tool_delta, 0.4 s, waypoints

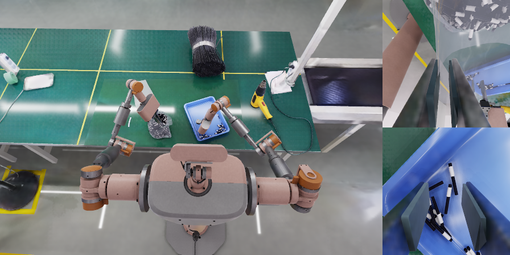R 50 1301 678, -23 97 4, 38 5 92, 28. L -211 1182 676, 40 88 -27, 39 10 92, 8. Camera 1354, -1 88 47, 100 1 0

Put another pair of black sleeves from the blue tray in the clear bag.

R500502511508510455499 L500500500500500500495
